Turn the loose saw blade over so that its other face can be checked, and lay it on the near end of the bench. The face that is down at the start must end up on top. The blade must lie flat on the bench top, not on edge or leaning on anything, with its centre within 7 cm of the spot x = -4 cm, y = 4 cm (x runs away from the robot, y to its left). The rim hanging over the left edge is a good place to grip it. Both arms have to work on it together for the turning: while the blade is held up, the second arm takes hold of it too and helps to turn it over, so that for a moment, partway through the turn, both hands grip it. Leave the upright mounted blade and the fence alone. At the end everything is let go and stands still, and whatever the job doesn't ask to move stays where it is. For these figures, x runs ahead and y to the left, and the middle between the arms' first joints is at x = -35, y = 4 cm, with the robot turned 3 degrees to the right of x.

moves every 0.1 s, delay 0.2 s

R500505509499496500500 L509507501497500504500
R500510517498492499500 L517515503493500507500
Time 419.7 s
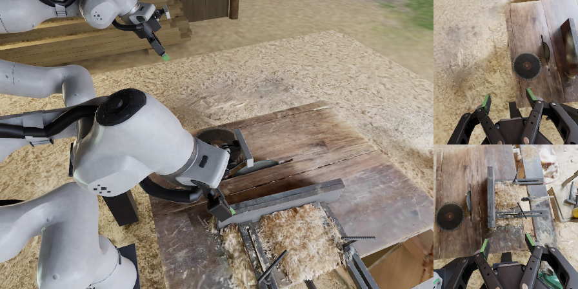C546 R506629334542589515534500406088e361583297 L450628501546588515535497406088e315583436

R501515527498488499463 L526522505490500510460
R501517530498487498463 L527523507489500509460
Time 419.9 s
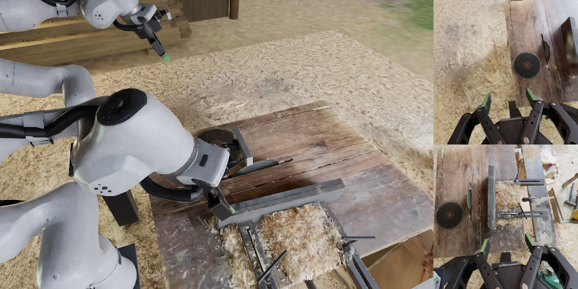C546 R506630334542589515536499407088e361583297 L450628501545588514535497407088e315582436

R501515527498488499466 L522520505490500507460
R501515526497488498476 L520522506490501506462
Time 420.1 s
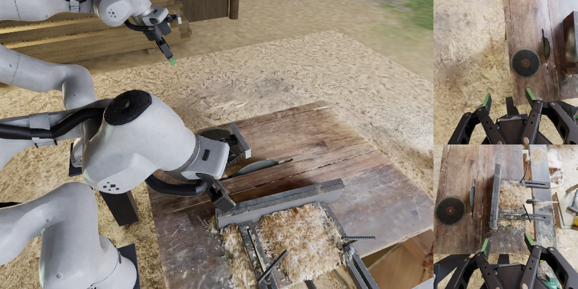C546 R506634341541589518546497411080e364581294 L457635503536593506536492407081e326571443

R501514525497487498487 L520524506489501506471
R501515527498488499500 L520527508488501506481
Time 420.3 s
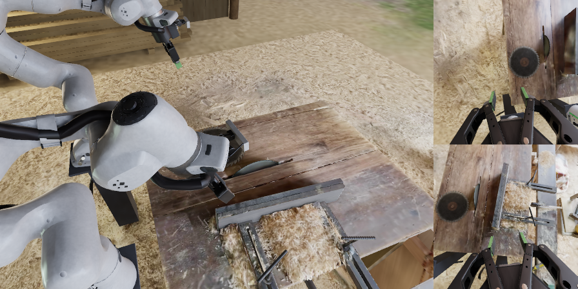C546 R506636346540589520552495415064e366580292 L460639504532595501537488408066e333566447

R501516526498488499500 L520527508488502505491
R502515525497487499500 L517527508487502504500
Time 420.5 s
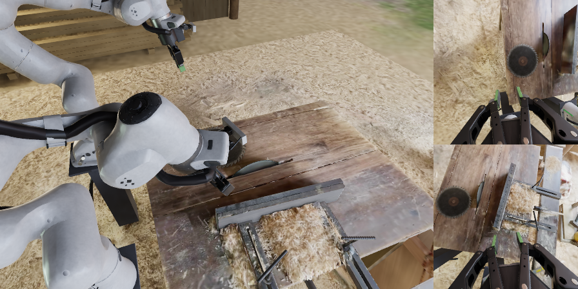C546 R506639351540589521560492420050e369578291 L464644505528596494537483409046e341562452

R501515525498487498500 L516529508487502503500
R501515525498487499500 L516530510487502502500
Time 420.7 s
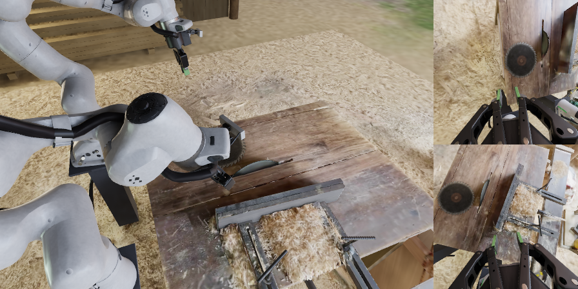C546 R506642356538590523566491426050e373576289 L468650507524596486537477410036e350559458

R501516525498487499500 L516530509487501501500
R501516525497488499500 L514529509487501501500
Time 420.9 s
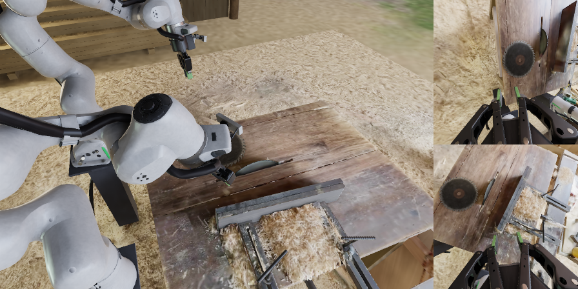C546 R505646362537590525575488435050e379572289 L471658509521594474536468413036e362557464

R502515525497487498500 L513530509486502500500
R501516524497486498500 L513530509486502499500
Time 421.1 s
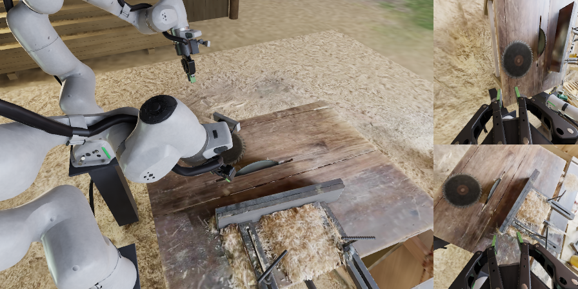C546 R505650367535590527581486442050e384569289 L474664511520592465536460416036e372557467

R501515522498488499500 L511528510487501498500
R501516523498488499500 L509528510487501497500
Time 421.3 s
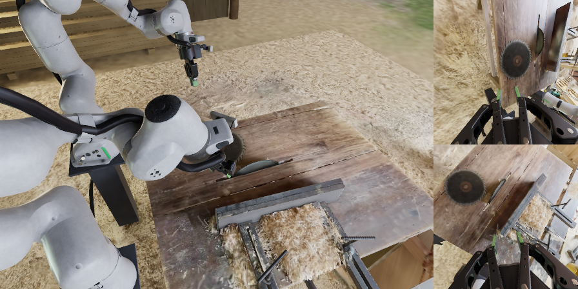C546 R505653372533590528586483451050e389567290 L476670512519588456536452420036e382558471

R502516525497486499500 L509528509485502496500
R502514522498488499500 L507526510487501497500
